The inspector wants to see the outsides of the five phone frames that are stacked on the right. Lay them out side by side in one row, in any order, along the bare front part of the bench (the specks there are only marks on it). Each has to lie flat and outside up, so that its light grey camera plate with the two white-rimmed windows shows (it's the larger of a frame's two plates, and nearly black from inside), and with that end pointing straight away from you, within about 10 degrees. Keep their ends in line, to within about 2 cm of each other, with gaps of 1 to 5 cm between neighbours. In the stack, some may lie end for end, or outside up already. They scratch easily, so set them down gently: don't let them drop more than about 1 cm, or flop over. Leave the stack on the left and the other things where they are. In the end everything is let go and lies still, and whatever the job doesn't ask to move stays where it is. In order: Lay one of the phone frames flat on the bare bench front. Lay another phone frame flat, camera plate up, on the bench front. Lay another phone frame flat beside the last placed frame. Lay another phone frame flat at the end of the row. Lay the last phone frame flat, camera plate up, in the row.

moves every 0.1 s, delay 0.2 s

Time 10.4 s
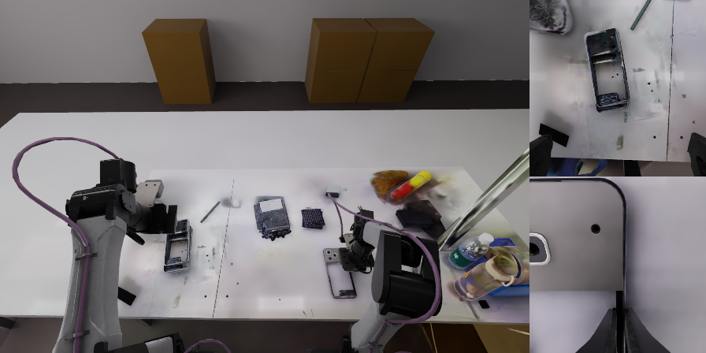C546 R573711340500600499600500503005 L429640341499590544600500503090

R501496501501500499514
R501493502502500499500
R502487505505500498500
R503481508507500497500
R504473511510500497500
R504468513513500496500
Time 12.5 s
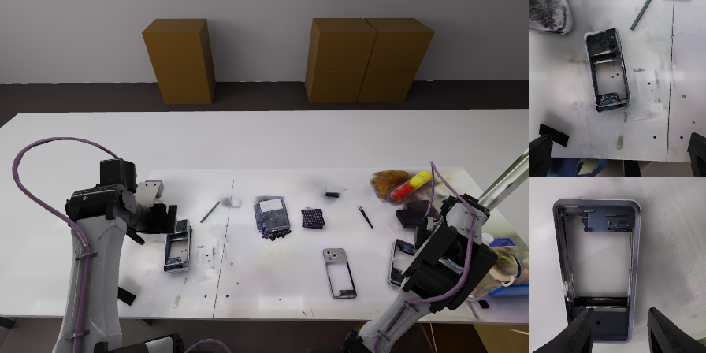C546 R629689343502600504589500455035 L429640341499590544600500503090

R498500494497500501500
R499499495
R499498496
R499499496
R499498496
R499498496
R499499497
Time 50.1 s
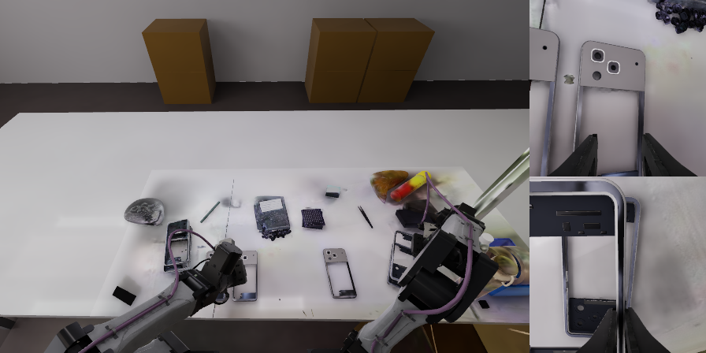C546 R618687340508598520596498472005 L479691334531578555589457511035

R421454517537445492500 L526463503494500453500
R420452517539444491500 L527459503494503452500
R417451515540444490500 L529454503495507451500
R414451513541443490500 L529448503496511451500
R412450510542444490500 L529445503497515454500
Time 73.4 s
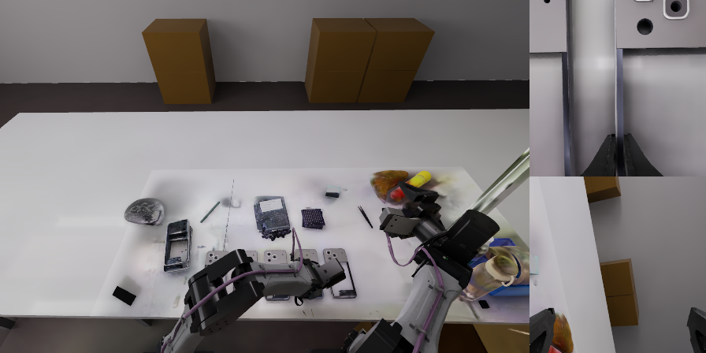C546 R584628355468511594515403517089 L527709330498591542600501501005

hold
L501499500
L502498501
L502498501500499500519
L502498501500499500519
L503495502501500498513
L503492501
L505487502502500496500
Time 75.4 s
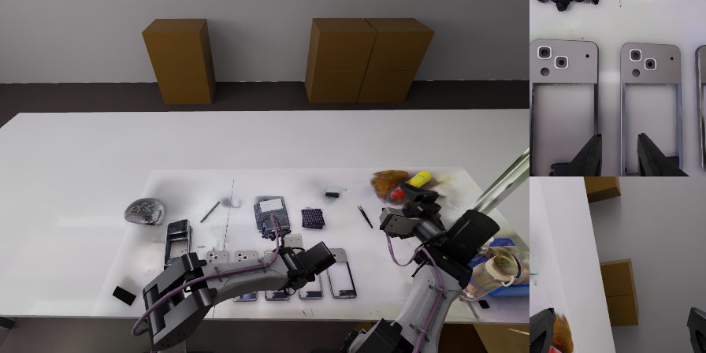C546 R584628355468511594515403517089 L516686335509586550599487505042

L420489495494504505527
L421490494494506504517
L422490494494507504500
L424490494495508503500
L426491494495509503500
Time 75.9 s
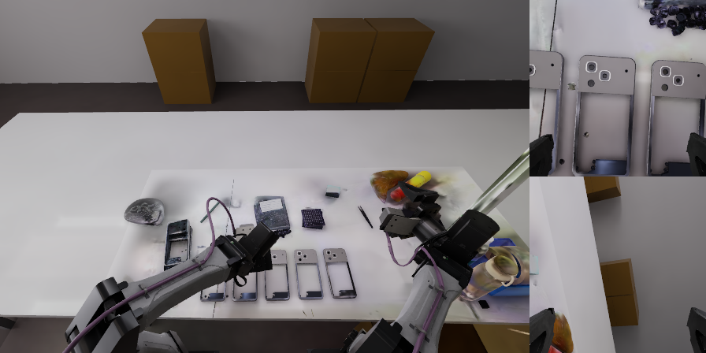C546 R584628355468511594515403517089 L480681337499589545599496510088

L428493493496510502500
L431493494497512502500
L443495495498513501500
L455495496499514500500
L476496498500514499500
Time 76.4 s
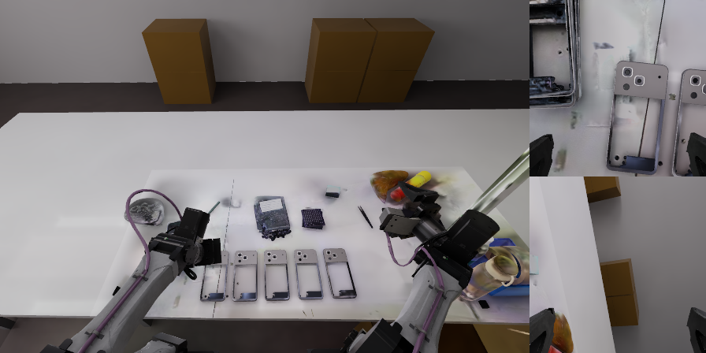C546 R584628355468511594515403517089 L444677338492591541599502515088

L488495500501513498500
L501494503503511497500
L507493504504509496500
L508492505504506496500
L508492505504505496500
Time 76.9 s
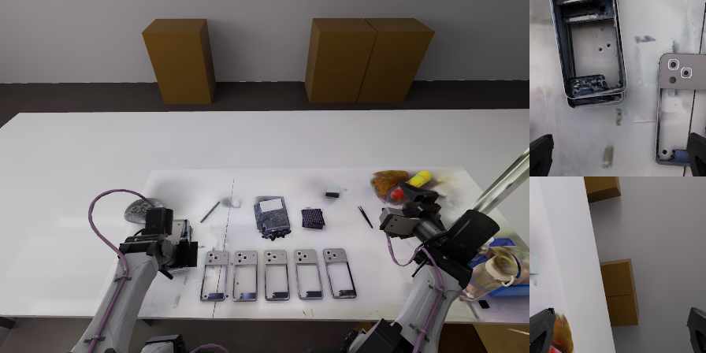C546 R584628355468511594515403517089 L434678336494592538600504506088

L507492506504503497500
L507492506505503497500
L506492506505502497500
L505493505504502498500
L503493505504501499500
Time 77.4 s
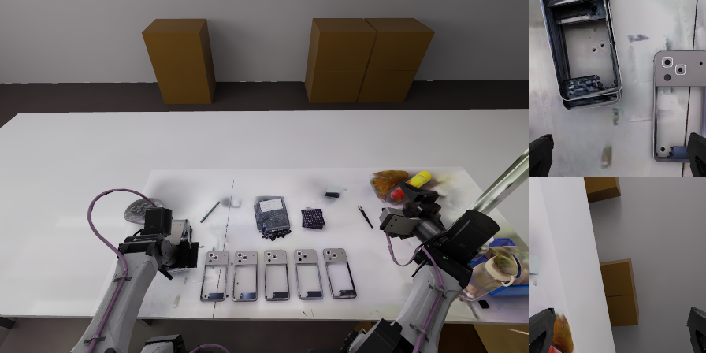C546 R584628355468511594515403517089 L436677336498592538600501503088

L501495505
L500497503
hold
hold
hold
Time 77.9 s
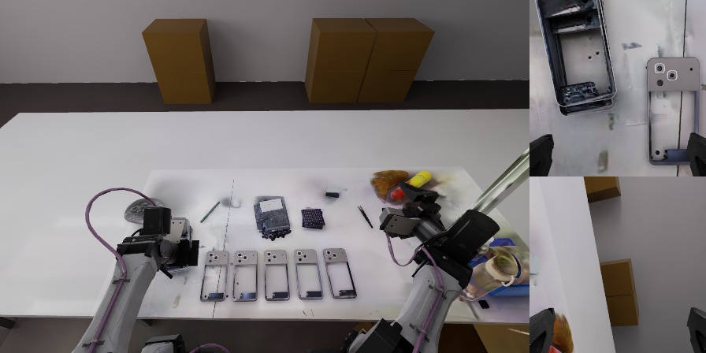C546 R584628355468511594515403517089 L436676337499591541600500502088

hold
hold
hold
hold
hold
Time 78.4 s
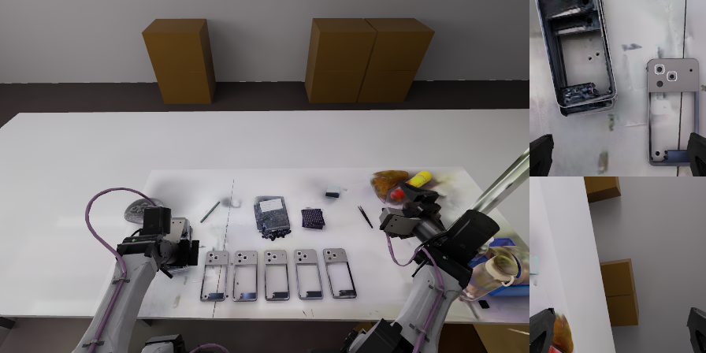C546 R584628355468511594515403517089 L436676337499591542600500502088

hold
hold
hold
hold
hold
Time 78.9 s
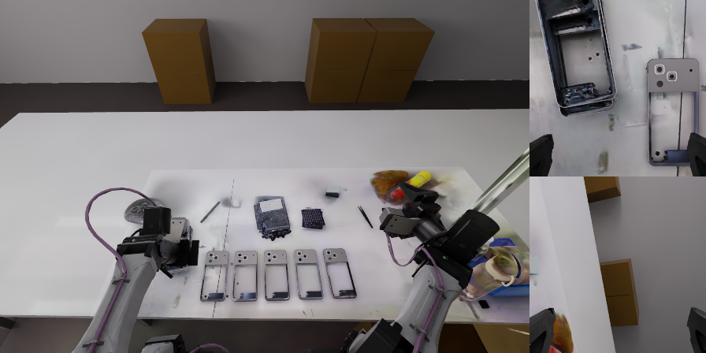C546 R584628355468511594515403517089 L436676337499591542600500502088

hold
hold
hold
hold
hold
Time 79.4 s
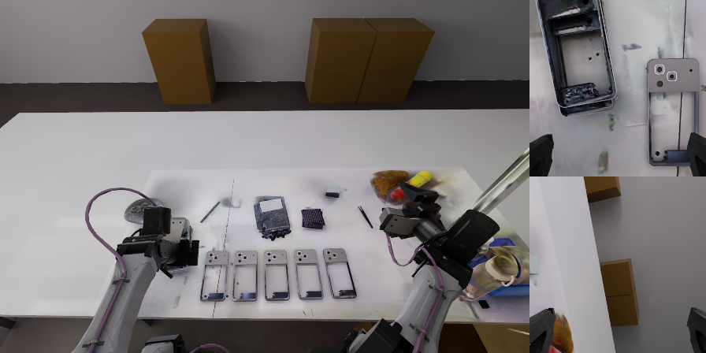C546 R584628355468511594515403517089 L436676337499591542600500502088

done
